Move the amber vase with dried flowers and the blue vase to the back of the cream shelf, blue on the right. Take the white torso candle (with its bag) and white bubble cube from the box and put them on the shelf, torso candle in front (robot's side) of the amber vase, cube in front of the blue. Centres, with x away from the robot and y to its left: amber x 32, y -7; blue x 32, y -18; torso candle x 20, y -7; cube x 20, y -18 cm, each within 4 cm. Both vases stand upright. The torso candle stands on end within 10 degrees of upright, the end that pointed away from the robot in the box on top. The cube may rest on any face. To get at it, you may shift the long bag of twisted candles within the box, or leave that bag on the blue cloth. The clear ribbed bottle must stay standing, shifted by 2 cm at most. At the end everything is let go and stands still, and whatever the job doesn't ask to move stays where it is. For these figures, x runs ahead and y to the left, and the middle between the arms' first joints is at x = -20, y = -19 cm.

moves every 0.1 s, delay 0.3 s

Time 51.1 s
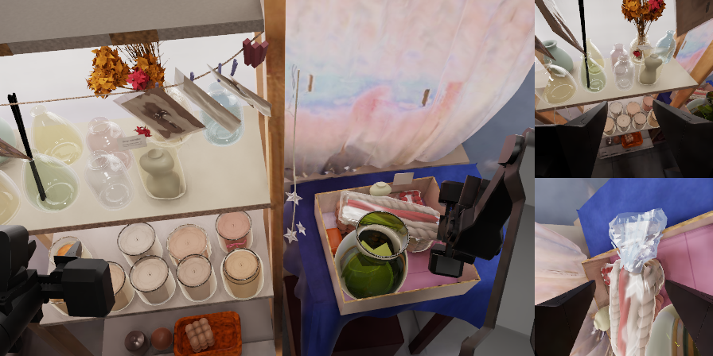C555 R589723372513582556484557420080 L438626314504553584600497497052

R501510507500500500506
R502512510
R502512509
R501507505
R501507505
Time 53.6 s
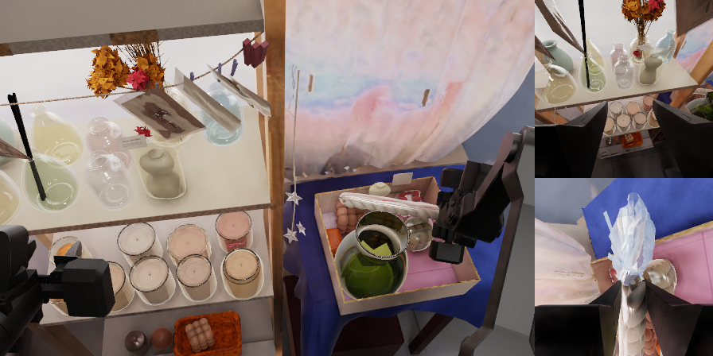C555 R590720378512583555484556419019 L438626314504553584600497497052

R515449489498513501490
R519447489498518502490
R522447489497520502490
R513469493498512501490
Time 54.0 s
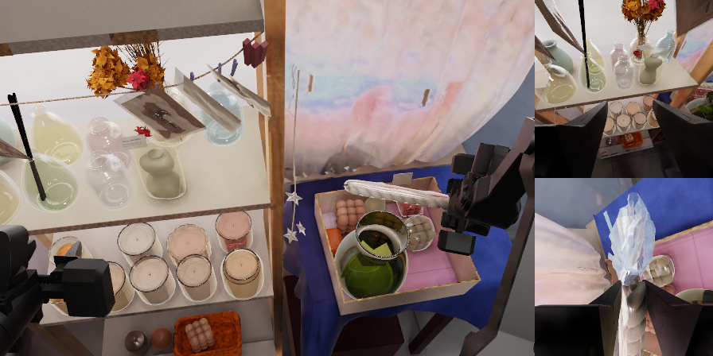C555 R592704376515583553479555419019 L438626314504553584600497497052

R504489499500503500490
hold
R500498502
R500498501
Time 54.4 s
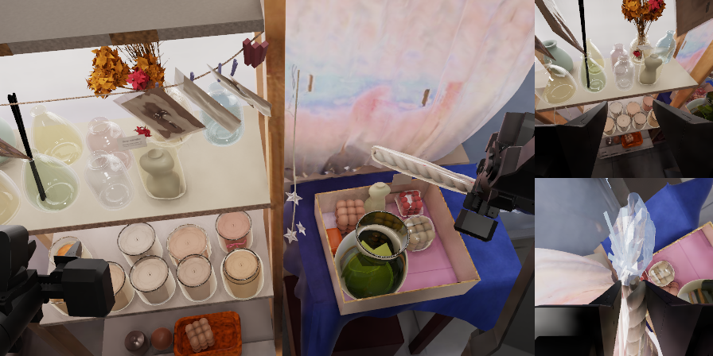C555 R598688372525586545462552423019 L438626314504553584600497497052

hold
R500498502
R500499501
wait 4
R503503500499502501490
R510511501498508502490
R520522502497517504490
R528532502497524506490
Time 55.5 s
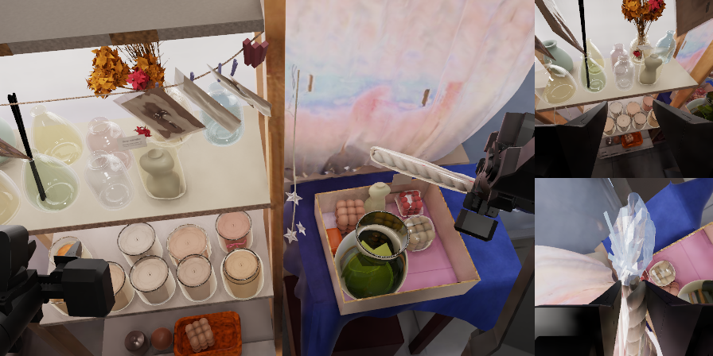C555 R598688373524585546463552423019 L438626314504553584600497497052

R533541499496529507490
R536547496496532506490
R536550491496534505490
R534550486497533504490
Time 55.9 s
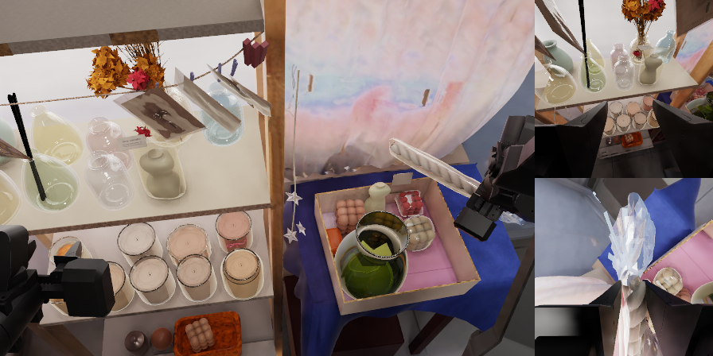C555 R606698374529589536442546433019 L438626314504553584600497497052

R530547484497531503490
R524542484497527502490
R518531486498520500490
R510519491499512500490
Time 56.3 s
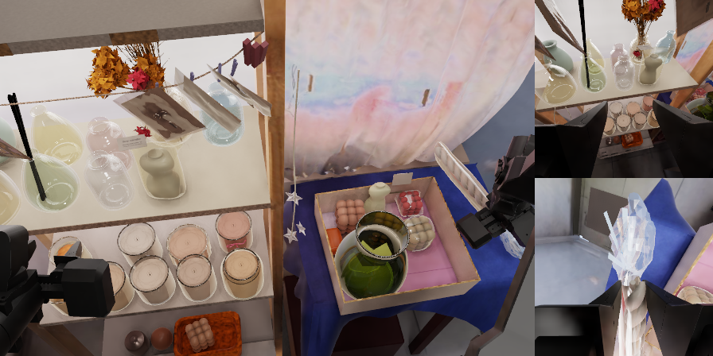C555 R619717370536592515415539464019 L438626314504553584600497497052

R504508496500505500490
hold
hold
hold
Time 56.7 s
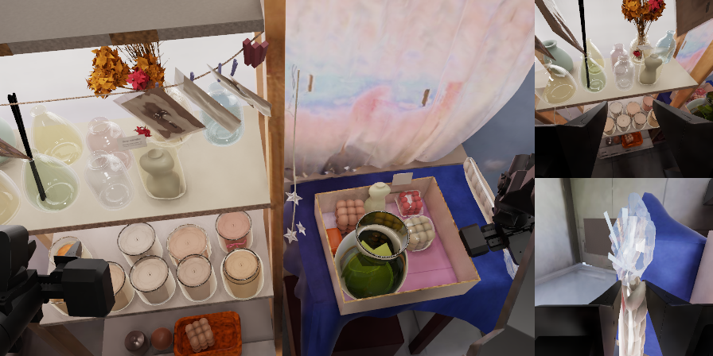C555 R625728366538593504409538485019 L438626314504553584600497497052

hold
R500506500
R500511500
R500513500
R500512501
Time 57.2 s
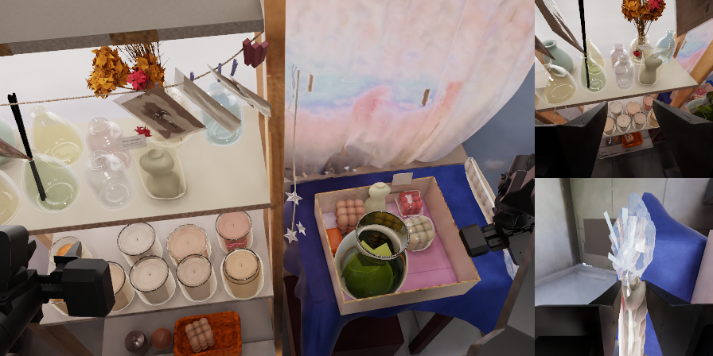C555 R625729366538592504409538486019 L438626314504553584600497497052

R501507500
R501503500
R500503500499500501514
R500504501499500502506
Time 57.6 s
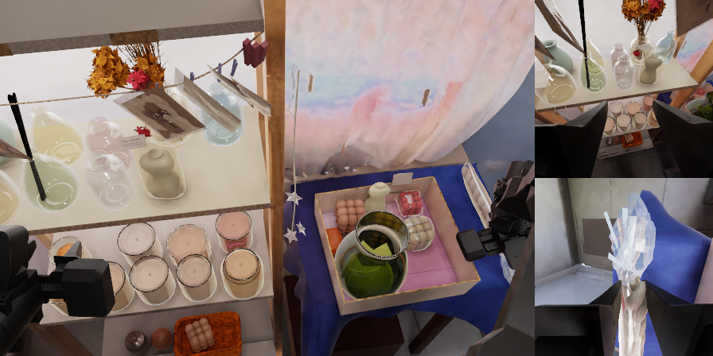C555 R625733365538593504409538485019 L438626314504553584600497497052

R500504500500500503526
R499505499500500503515
R499506498499500503535
R499505499499499503518
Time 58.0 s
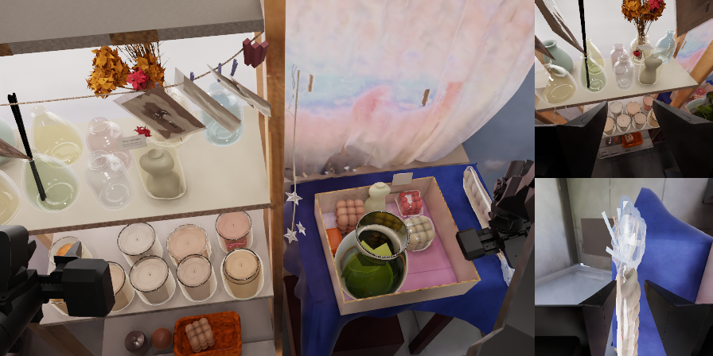C555 R625734366536593504408537486032 L438626314504553584600497497052

R499506499499499505521
R498508498498500506507
R499509499498500506515
R498509499499500506508
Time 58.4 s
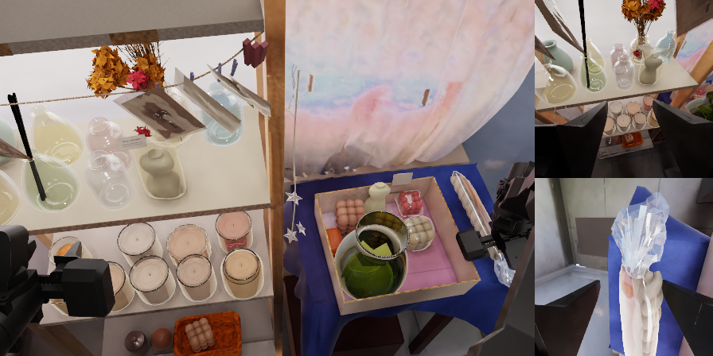C555 R625736366532595504406532486070 L438626314504553584600497497052

R495486499499500504506
R494464497
R493453496
R493451497
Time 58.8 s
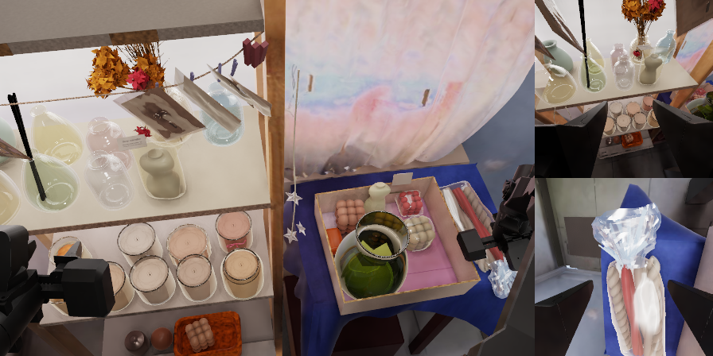C555 R625737366524597502404524485086 L438626314504553584600497497052

R495472497
R498492498
R499502498
R499502498
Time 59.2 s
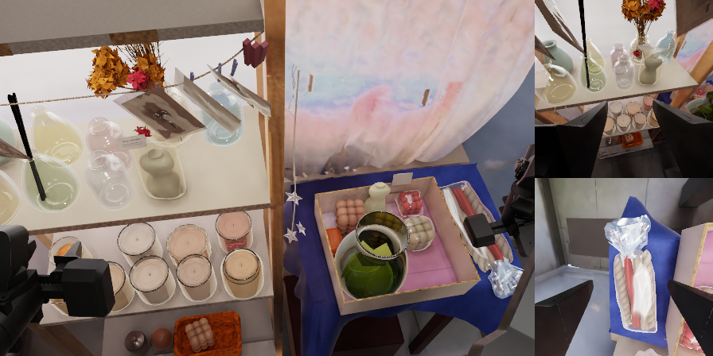C555 R622720366524597502404524485086 L438626314504553584600497497052

R500502497
R500502498
hold
hold
hold
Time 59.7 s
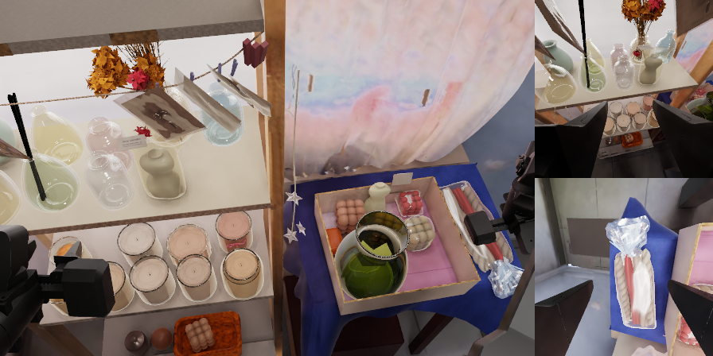C555 R622719366524597502404524485086 L438626314504553584600497497052

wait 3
R499500501500498500500
R496501502500495501500
R492502505499490502500
R487504507498485503500
R484504510497481503500
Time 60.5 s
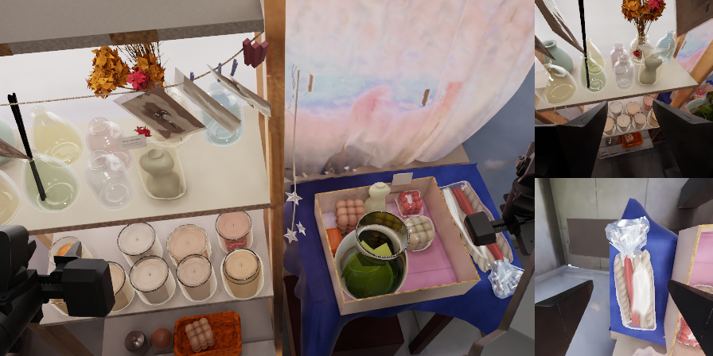C555 R622719365524597501404524484086 L438626314504553584600497497052

R482505509497478503500
R479505511497474503500
R476506512497471504500
R474506513498469504500
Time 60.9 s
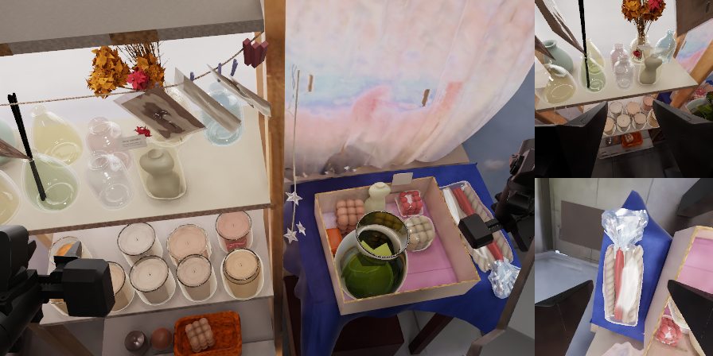C555 R617721368519598504409519463086 L438626314504553584600497497052

R473506512498468505500
R472506511498467505500
R472505511499467504500
R472505510500468504500
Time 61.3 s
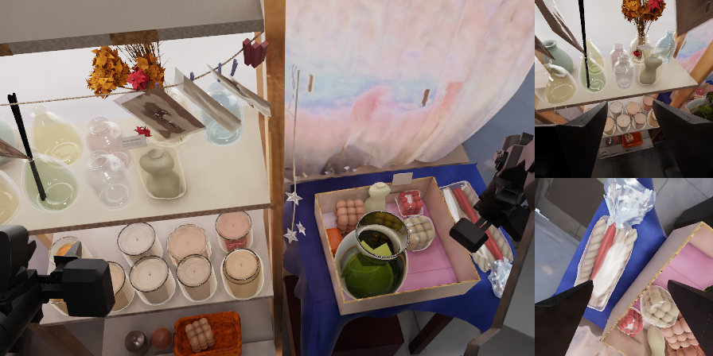C555 R608723372511599507430512430086 L438626314504553584600497497052

R473505510501469504500
R474504509501470504500
R475503507502473503500
R478503506502476503500
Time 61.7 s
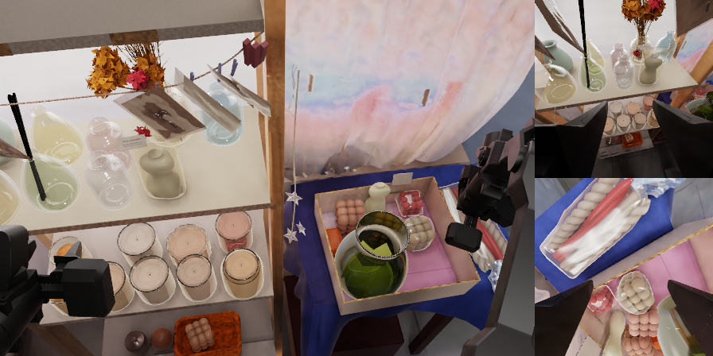C555 R597725376500600509467508406086 L438626314504553584600497497052

R481503505502479502500
R484502504502483502500
R488501502501487502500
R493500502501492501500
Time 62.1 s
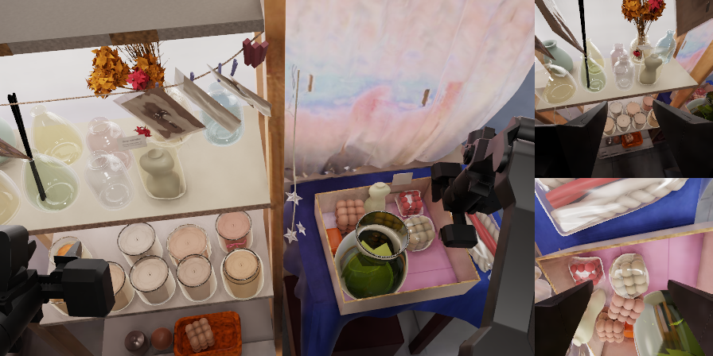C555 R589726378491599510502510401086 L438626314504553584600497497052

R498500501501497500500
hold
hold
hold
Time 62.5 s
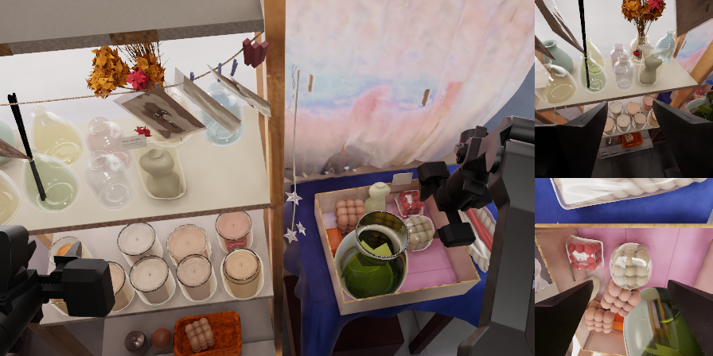C555 R585726379487599509517512402086 L438626314504553584600497497052

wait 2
R500506500500499500500
R500511501500497500500
R500513501500497500492
R499514500500497500492
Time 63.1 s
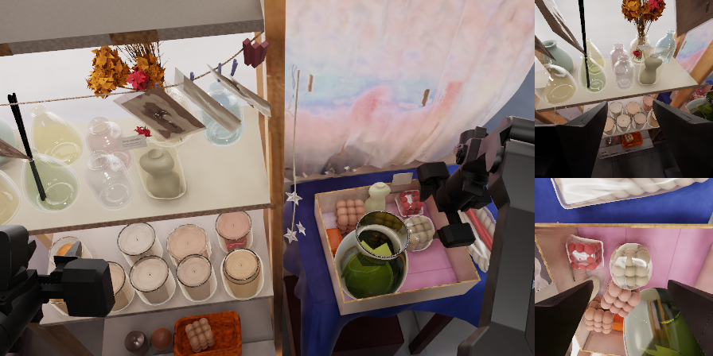C555 R585727379487599510517512402086 L438626314504553584600497497052

R499514501
R498514501500498500500
R498513502
R498513502
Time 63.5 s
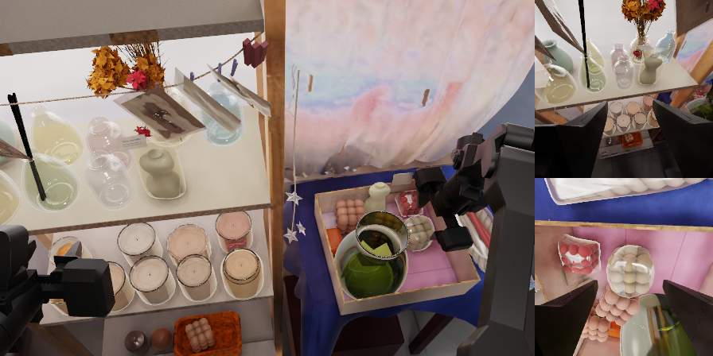C555 R585732379487599509520512403077 L438626314504553584600497497052

R498513503
R499514502
R499511502
R499507502
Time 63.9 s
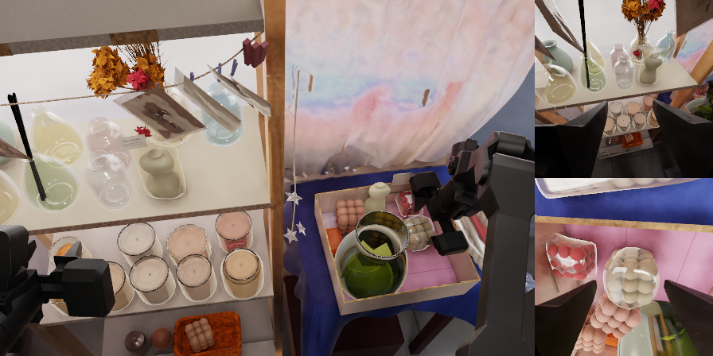C555 R584737379487599509522512403078 L438626314504553584600497497052

R499504501
R499502500
R500501501500500500460
R500501500500500500460
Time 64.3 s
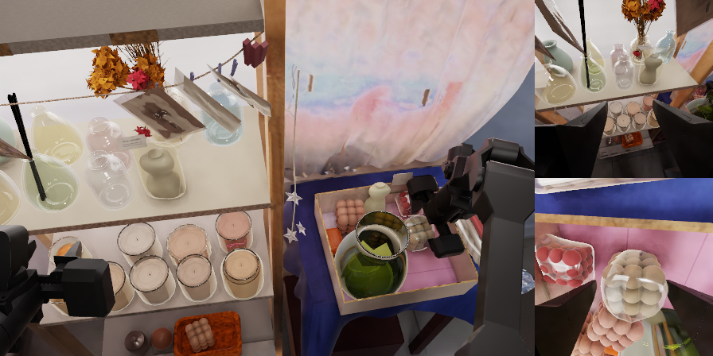C555 R584741379487599509522512403078 L438626314504553584600497497052

R500500500500500500467
R500500500500500500472
R500500500500500500472
R500500500500500500472
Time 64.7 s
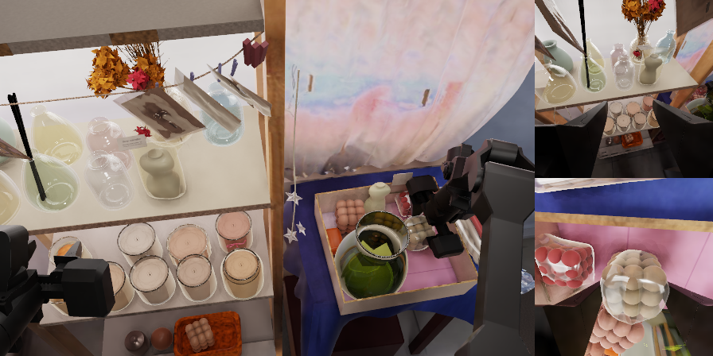C555 R584742380487599509522512403059 L438626314504553584600497497052

R500484499
R499469499
R501459499501498499490
R503457499501496499490
R506457495502491497490
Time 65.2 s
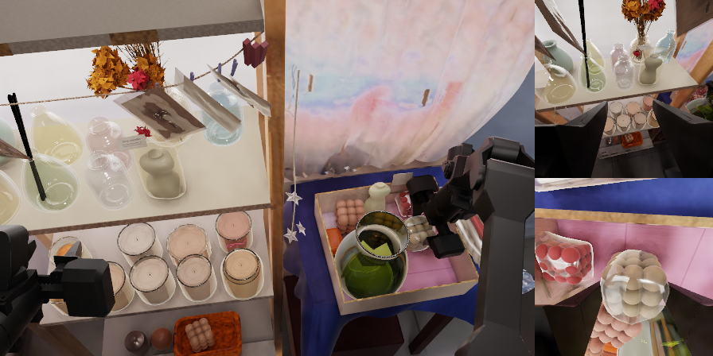C555 R583738379487599509522511403059 L438626314504553584600497497052

R508456494504487495490
R509457492504485495490
R509456494504485495490
R505473496502491497490
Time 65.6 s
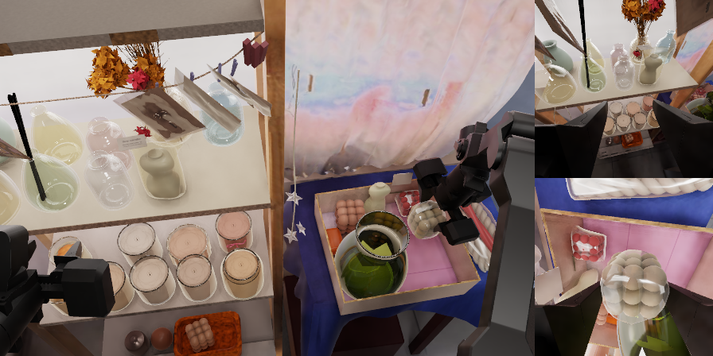C555 R585721378488599510530513405059 L438626314504553584600497497052

R502491499501497499490
hold
hold
hold
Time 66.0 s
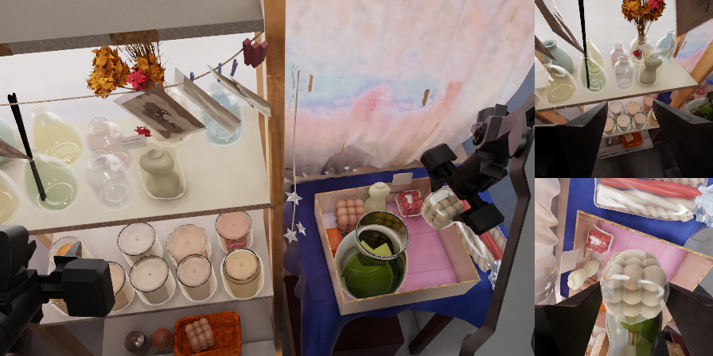C555 R588708376491599512546515412059 L438626314504553584600497497052

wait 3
R493486488501494494490
R484470478501488489490
R481463473502485486490
R481464473502485487490
R479465473503484487490
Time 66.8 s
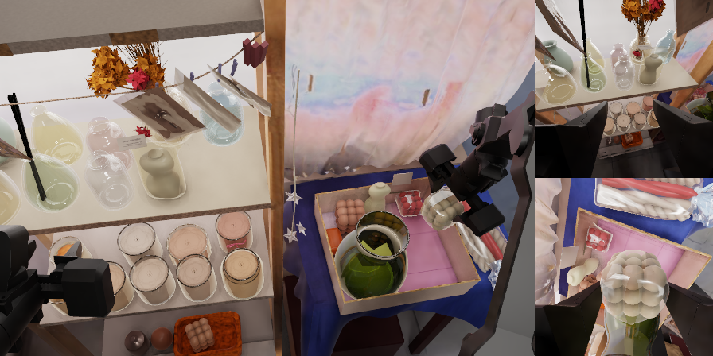C555 R586705373495599512550513415059 L438626314504553584600497497052

R476466474504484488490
R472467475506483490490
R470468476507483492490
R468470478508483493490
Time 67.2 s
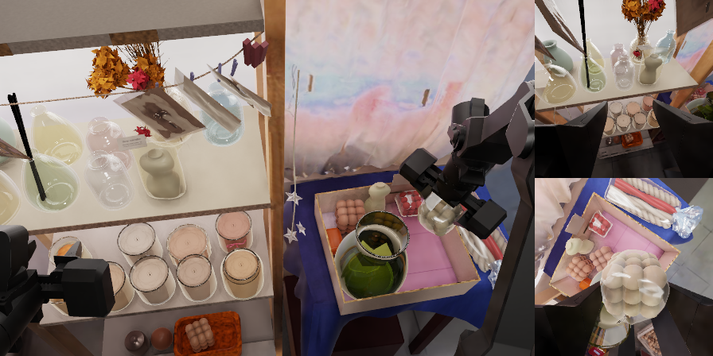C555 R577690362509598516570506429059 L438626314504553584600497497052

R467471479509483494490
R466472480510483495490
R466473481510483495490
R465474481510483496490
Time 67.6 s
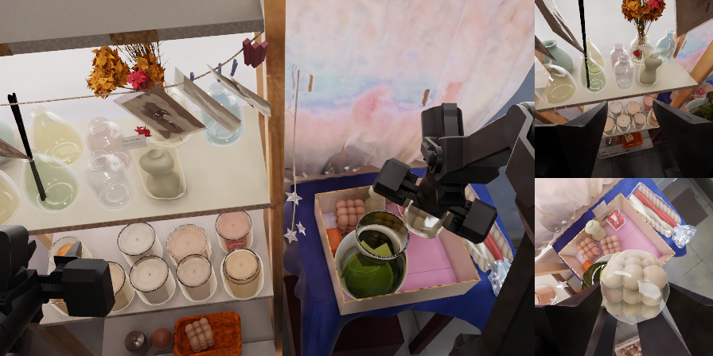C555 R565677353514595529585503448059 L438626314504553584600497497052

R464473482510483496490
R463473482510483497490
R464473483511483498490
R464473483511483499490
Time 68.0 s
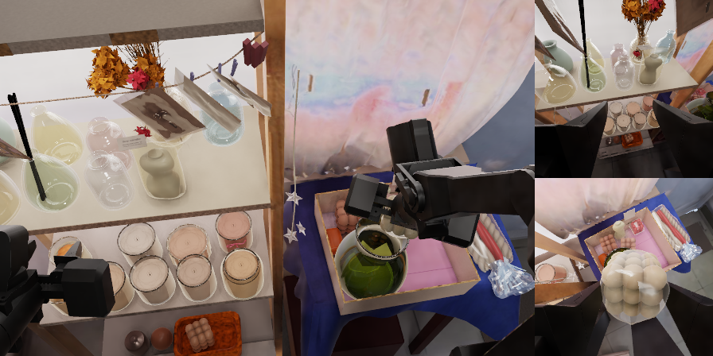C555 R552667345511589545596503471059 L438626314504553584600497497052

R464473484511483499490
R463473485511484500490
R463474485511484500490
R463473486511484501490
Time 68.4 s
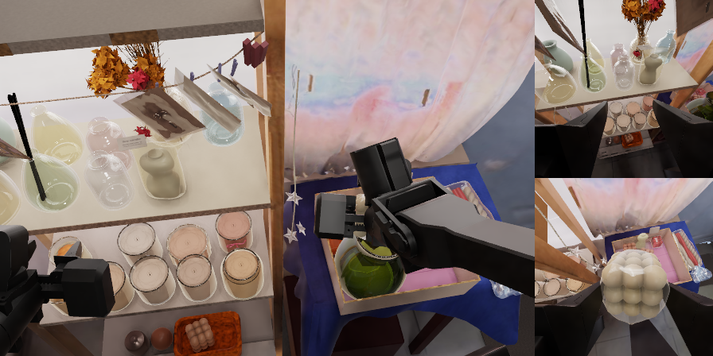C555 R537656339500580559600503495059 L438626314504553584600497497052

R464473487512483502490
R464473487512484502490
R463473487512484502490
R463472487512484502490
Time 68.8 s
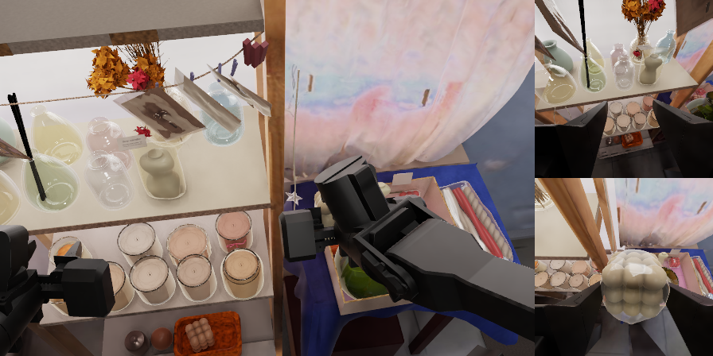C555 R523646334484570569598503519059 L438626314504553584600497497052

R463472487512484503490
R478483492507490502490
R493494498502497500490
hold
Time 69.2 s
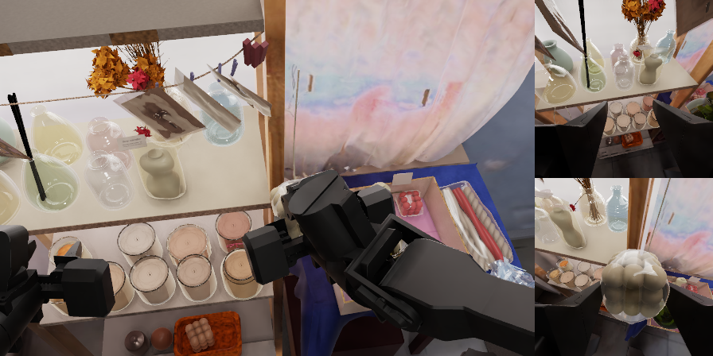C555 R508636329465558574591501542059 L438626314504553584600497497052

hold
hold
hold
R499499501
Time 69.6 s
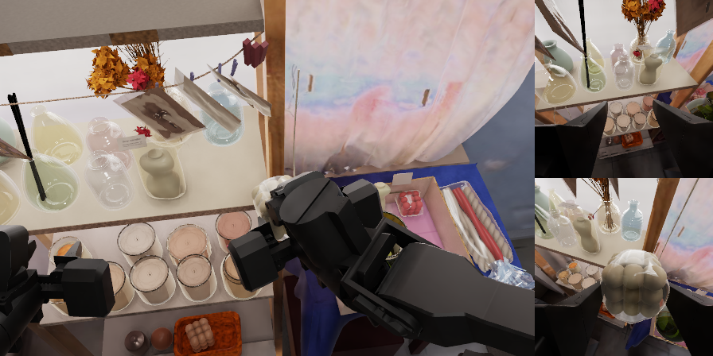C555 R505633328461555574588499547059 L438626314504553584600497497052

R497499503501500501490
R493500507502500501490
R489501510503500502490
R486501512503500502490
R485502514504500502490
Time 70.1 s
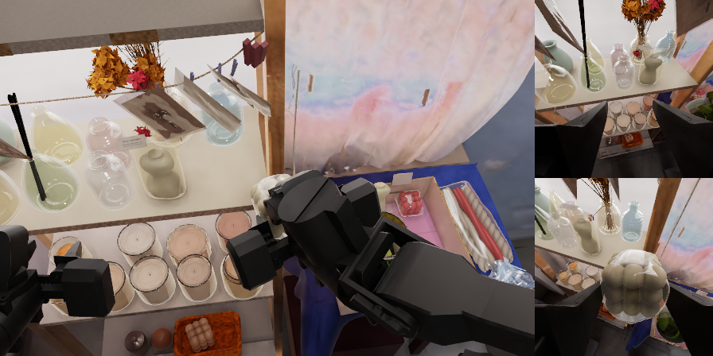C555 R504633329461554574588499547059 L438626314504553584600497497052

R483503516505500503490
R482504518506500503490
R481506518506500503490
R481506519506500503490
